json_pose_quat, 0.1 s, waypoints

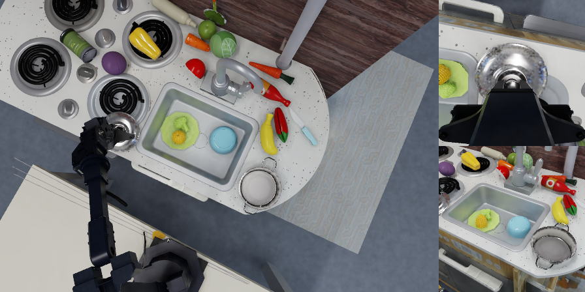R 248 257 106, 17 10 -98, -22 97 6, 18. Camera 243 -9 905, 10 4 -99, 43 -90 0
{"arm": {"position": [0.248, 0.257, 0.106], "rotation": [0.090, -0.108, 0.989, 0.042], "gripper": 0.018}}

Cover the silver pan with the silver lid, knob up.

{"arm": {"position": [0.247, 0.225, 0.135], "rotation": [0.100, -0.108, 0.988, 0.052], "gripper": 0.000}}
